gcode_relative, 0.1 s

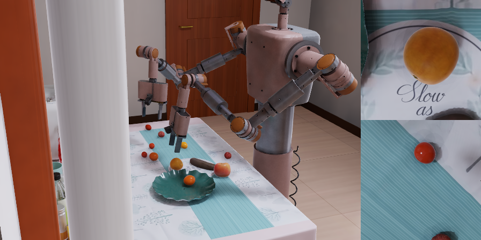R 501 -264 173, 8 8 -99, 71 -70 0, 78. L 469 -8 116, 17 0 -98, 0 -100 0, 71. Camera 989 1665 878, -29 -89 -35, -95 31 0

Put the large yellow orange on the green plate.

T1 G91 G1 X-0.6 Y0.9 Z-0.3 A0.0 B0.0 C0.0 S77.7
T2 G91 G1 X1.0 Y1.0 Z1.0 A0.0 B0.0 C0.0 S70.2
